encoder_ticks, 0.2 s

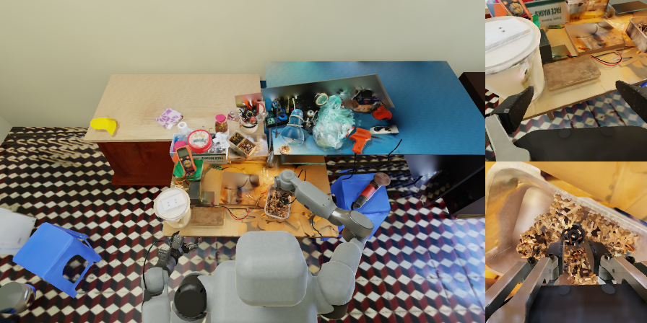R joints -4 57 -41 81 154 33 83, 516 -147 51, 3 1 -100, -98 -21 -3, 29. L joints 119 -73 -70 -134 -25 27 35, 295 324 179, 77 -24 -58, -27 -96 4, 100. Camera -94 49 1421, 54 2 -84, 1 -100 -1
1999,2697,1579,2969,3805,2424,2988,29,3399,1214,1255,525,1762,2359,2448,100

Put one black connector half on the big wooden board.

1992,2699,1578,2962,3805,2421,2980,28,3399,1214,1255,525,1762,2359,2448,100
